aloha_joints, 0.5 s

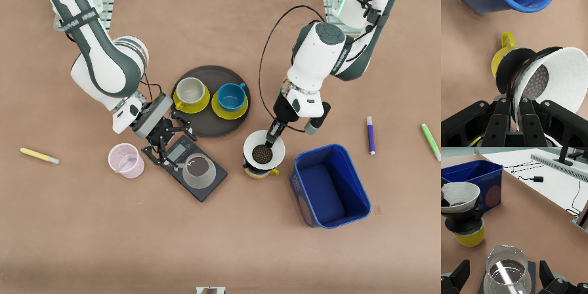R joints 36 29 0 -107 118 161 -133, 609 -70 173, 45 70 -56, 84 -54 0, 88. L joints -36 20 3 -128 -13 177 -80, 561 166 143, 41 -26 -87, 73 -47 48, 7. Camera 880 28 1038, -32 -1 -95, -1 100 0
[-0.632, 0.355, 0.045, -2.239, -0.227, 3.097, -1.392, 0.08, 0.632, 0.507, 0.001, -1.861, 2.053, 2.815, -2.318, 1.00]

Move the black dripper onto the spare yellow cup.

[-0.613, 0.400, 0.023, -2.214, -0.239, 3.127, -1.379, 0.00, 0.632, 0.507, 0.001, -1.861, 2.053, 2.815, -2.318, 1.00]
